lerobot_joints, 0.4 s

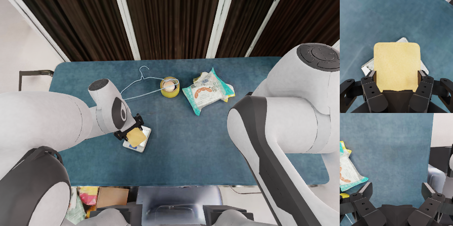R joints 0 -42 1 -154 1 113 44, 331 -247 321, 2 1 -100, -100 -1 -2, 85. L joints -27 9 19 -148 -24 143 109, 382 171 67, -22 -17 -96, -61 79 0, 63. Camera 128 -26 878, 41 3 -91, 1 -100 -3
{"right_j1.pos": -0.3, "right_j2.pos": -41.6, "right_j3.pos": 0.7, "right_j4.pos": -153.9, "right_j5.pos": 1.0, "right_j6.pos": 113.3, "right_j7.pos": 44.1, "right_grip.pos": 100, "left_j1.pos": -27.2, "left_j2.pos": 8.6, "left_j3.pos": 18.6, "left_j4.pos": -148.1, "left_j5.pos": -23.6, "left_j6.pos": 142.7, "left_j7.pos": 109.2, "left_grip.pos": 74}

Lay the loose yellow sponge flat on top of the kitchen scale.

{"right_j1.pos": -0.3, "right_j2.pos": -41.6, "right_j3.pos": 0.7, "right_j4.pos": -153.9, "right_j5.pos": 1.0, "right_j6.pos": 113.3, "right_j7.pos": 44.1, "right_grip.pos": 100, "left_j1.pos": -27.2, "left_j2.pos": 11.0, "left_j3.pos": 17.8, "left_j4.pos": -146.0, "left_j5.pos": -25.4, "left_j6.pos": 143.0, "left_j7.pos": 109.9, "left_grip.pos": 27}
